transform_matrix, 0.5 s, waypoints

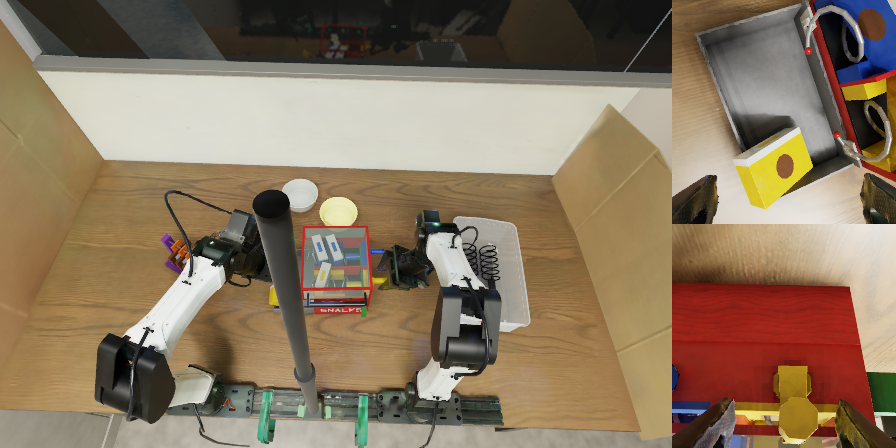R 293 -159 118, -2 57 -82, -100 -6 -1, 49. L 288 119 163, 31 -35 -89, -28 -92 26, 69. Camera -112 -36 1008, 54 0 -84, 3 -100 2
right matrix: 0.056 -0.998 -0.023 0.293 -0.818 -0.059 0.572 -0.159 -0.572 -0.013 -0.820 0.118; gripper: 0.049
left matrix: 0.909 -0.280 0.309 0.288 -0.166 -0.923 -0.346 0.119 0.382 0.263 -0.886 0.163; gripper: 0.069

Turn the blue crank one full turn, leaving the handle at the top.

right matrix: 0.049 -0.998 -0.027 0.299 -0.822 -0.056 0.566 -0.185 -0.567 -0.005 -0.824 0.158; gripper: 0.050
left gripper: 0.070
